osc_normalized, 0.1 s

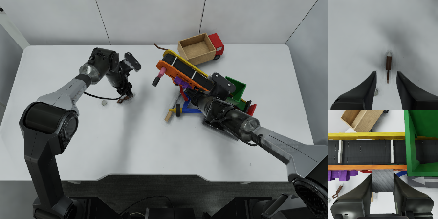R 351 -113 142, 59 7 -80, -41 -84 -37, 30. L 424 165 79, 11 -6 -99, -79 -61 -4, 34. Camera 2 -3 847, 40 2 -92, 1 -100 -2

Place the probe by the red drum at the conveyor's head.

[0.000, 0.000, 0.000, 0.000, 0.000, 0.000, 1.00, -0.002, -0.003, -0.015, -0.003, 0.013, -0.008, 0.31]
